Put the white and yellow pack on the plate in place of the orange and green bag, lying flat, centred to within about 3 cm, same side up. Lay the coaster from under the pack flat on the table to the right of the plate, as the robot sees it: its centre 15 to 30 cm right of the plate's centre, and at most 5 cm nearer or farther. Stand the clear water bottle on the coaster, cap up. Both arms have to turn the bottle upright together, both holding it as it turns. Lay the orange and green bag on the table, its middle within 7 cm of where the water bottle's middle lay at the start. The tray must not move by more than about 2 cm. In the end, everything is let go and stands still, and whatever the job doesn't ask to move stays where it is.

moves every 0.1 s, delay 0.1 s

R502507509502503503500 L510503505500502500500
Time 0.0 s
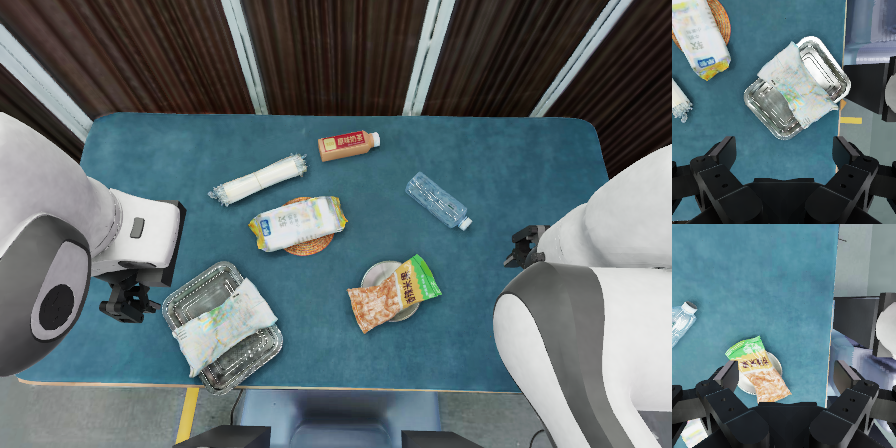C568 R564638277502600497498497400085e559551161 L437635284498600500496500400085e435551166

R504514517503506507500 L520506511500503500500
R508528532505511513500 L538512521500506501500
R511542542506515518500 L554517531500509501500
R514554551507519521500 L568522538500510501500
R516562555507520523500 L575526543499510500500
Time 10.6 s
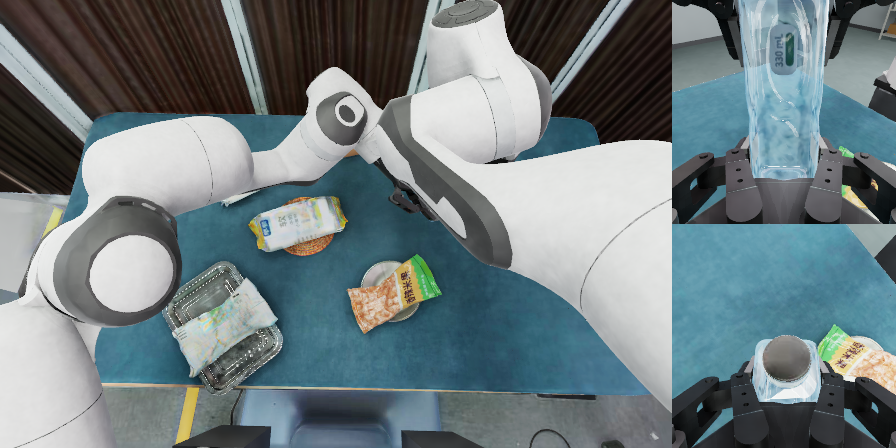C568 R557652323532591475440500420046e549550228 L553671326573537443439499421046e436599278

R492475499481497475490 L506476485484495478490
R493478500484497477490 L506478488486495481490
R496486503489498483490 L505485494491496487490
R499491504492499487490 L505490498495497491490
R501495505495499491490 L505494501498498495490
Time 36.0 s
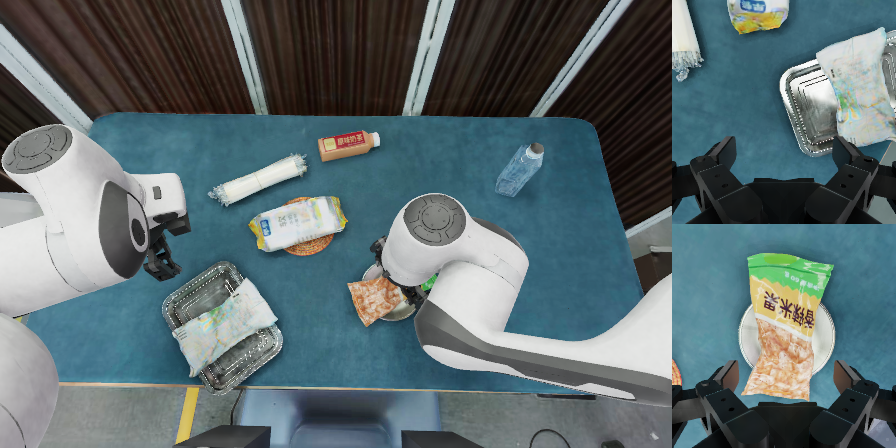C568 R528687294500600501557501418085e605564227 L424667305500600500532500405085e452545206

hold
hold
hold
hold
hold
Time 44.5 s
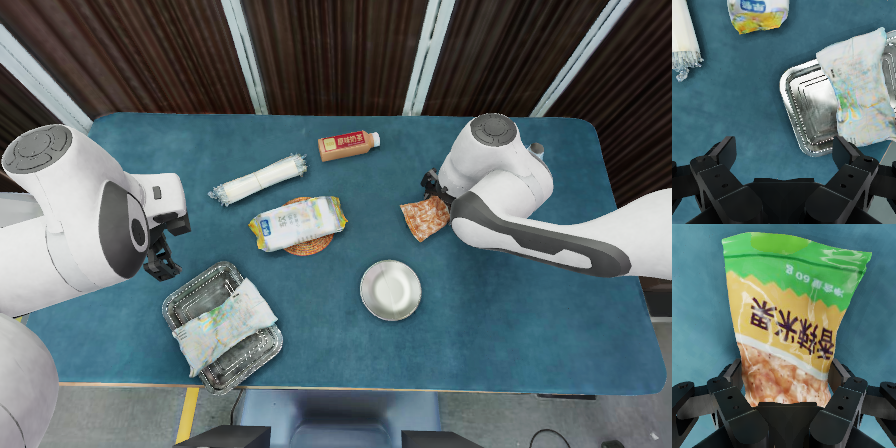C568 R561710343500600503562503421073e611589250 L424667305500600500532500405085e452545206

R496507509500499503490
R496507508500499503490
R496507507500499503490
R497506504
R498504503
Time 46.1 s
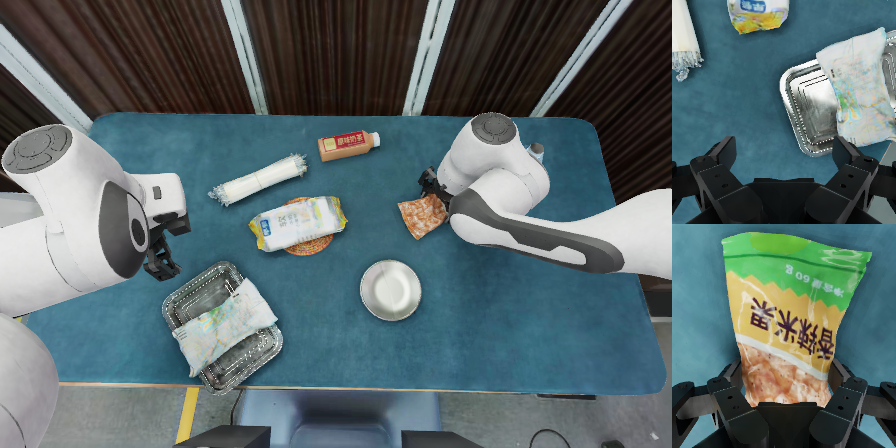C568 R560712345497600503562505422073e612593252 L424667305500600500532500405085e452545206

R501498499500500499512 L500500500500500500460
R500498499500500499512 L500500500500500500460
R501498499500500499507 L500500500500500500460
R501498499 L500500500500500500460
R501498499 L500500500500500500460
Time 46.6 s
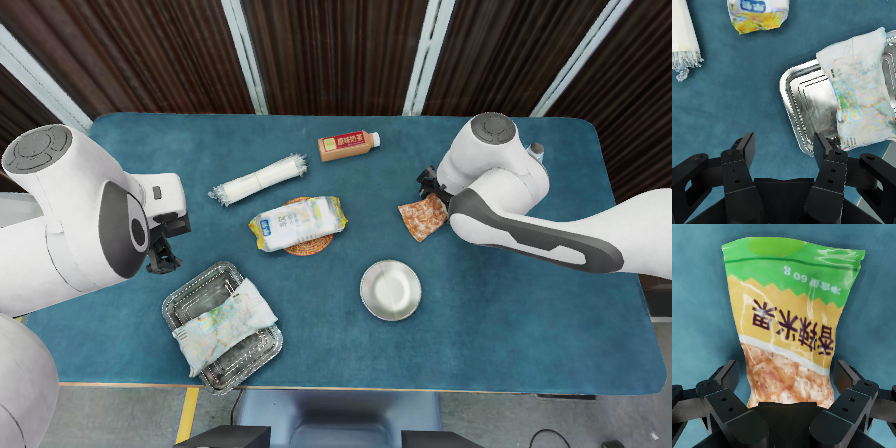C568 R560712345497600503562505422085e612593252 L424667305500600500532500405043e452545206

R501498499 L500500500500500500460
R501498499 L500500500500500500467
R501498499 L500500500500500500476
R501498499 L500500500500500500486
R501498499
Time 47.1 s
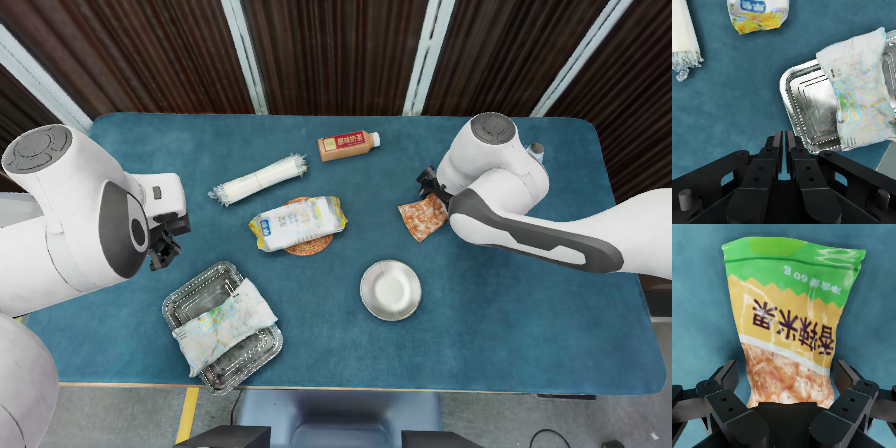C568 R560712345497600503562505422085e612593252 L424667305500600500532500405003e452545206

R501498499
R501498499
R501498499
R501499498
R500500498
R500500497
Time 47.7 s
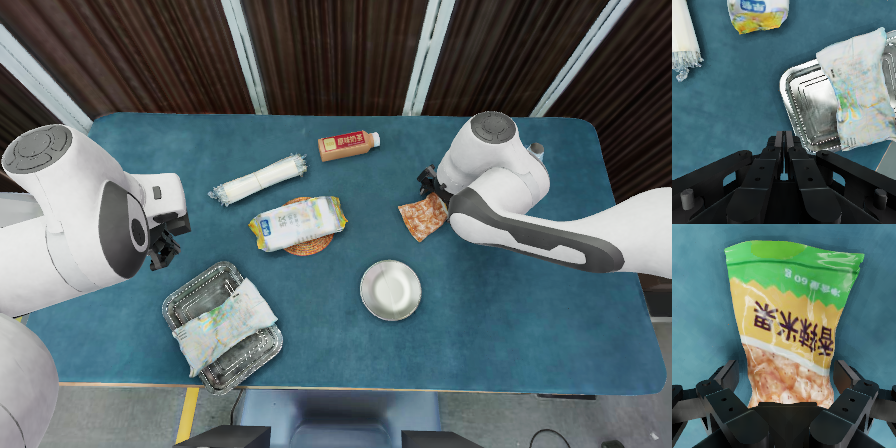C568 R560711346497600504563505422085e611592252 L424667305500600500532500405001e452545206

R500501497
R500489497
R500476497
R498455497
R497437496499501501500
R478437494496505506500 L507505505
R459444493493508510500 L513511510
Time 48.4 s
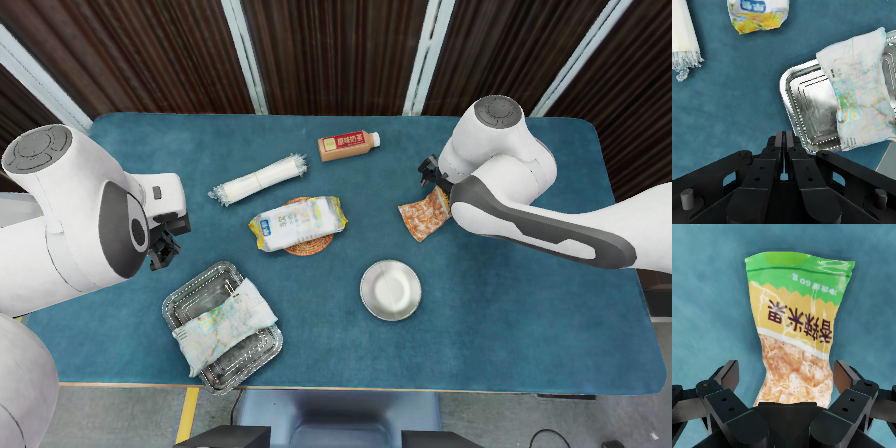C568 R558700347497600504561505421085e611588250 L424667305500600500532500405001e452545207

R437466492490511514500 L524521518
R423485493488514516500 L532529526500499499499
R416498497487516518500 L539538533
R412503501486517520500 L544543538501498497499
R416504505487517521500 L544542539501498495499
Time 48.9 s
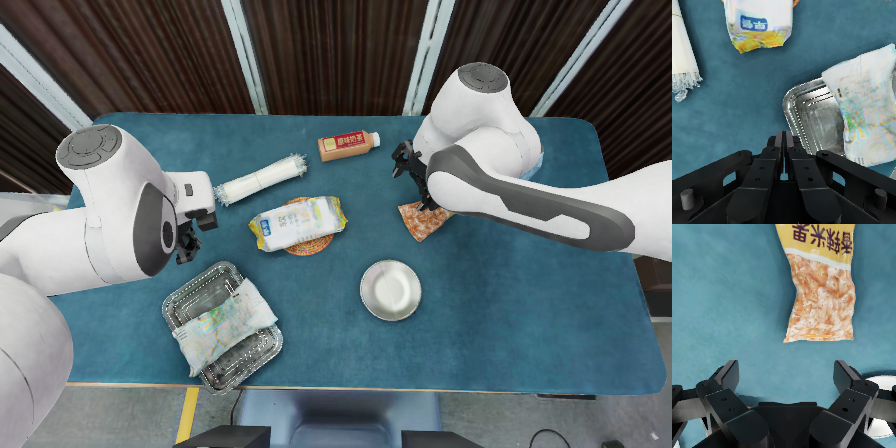C568 R535687343484599495549504413085e606585252 L433674310498600500530500405001e445545214

R422504507487516521500 L543540538501497493499
R438504509490514518500 L536533533501497493499
R451503510492512516500 L530528527500497495499
R469502510495509512500 L521519518500498497499
R482501510496506510500 L513512512
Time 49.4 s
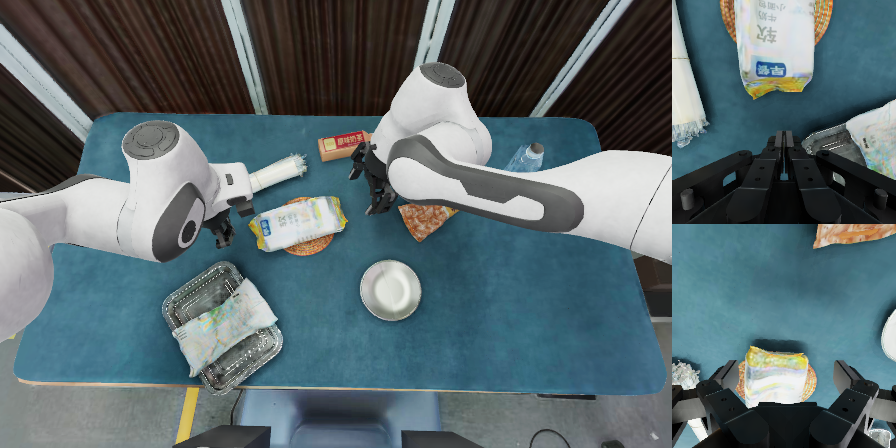C568 R511688342468594487536499407085e601592260 L445686320503600500531499405001e425549230

R491500510498505508500 L507506508
R494499509498504507500 L502502505
R494499508499503506500 L501501504
R494499507499503506500 L501502503
R494499506499502506500 L501502502
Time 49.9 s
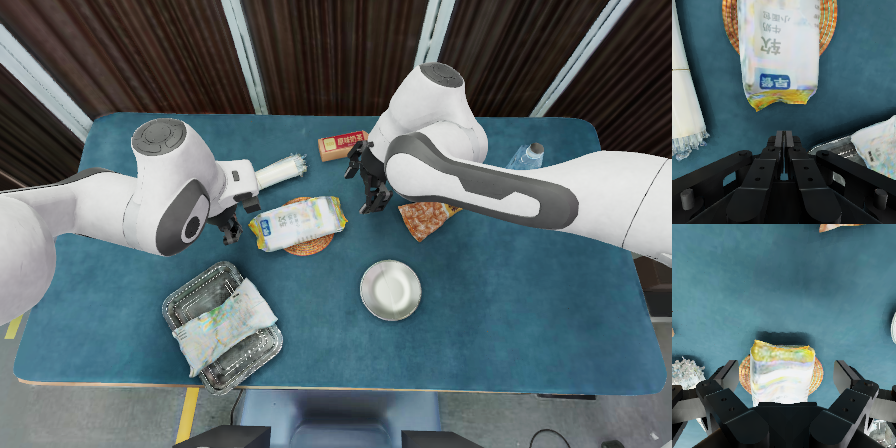C568 R509689343464592486533499406085e601595261 L447687322504600500531499405001e422551234

R495500504499502504500 L502502502
R497500502500501503500 L501501501
hold
hold
R501498499
